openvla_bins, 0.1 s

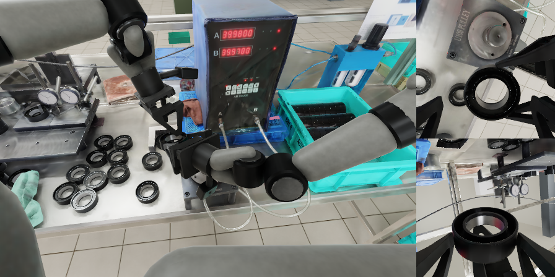R -70 11 487, -65 -29 71, -75 36 -55, 63. L -91 -33 490, 32 77 56, 50 36 -79, 88. Base. Camera 564, 0 -70 -71

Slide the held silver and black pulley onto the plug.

128 128 128 128 128 128 149 128 135 131 127 127 128 253 128 128 128
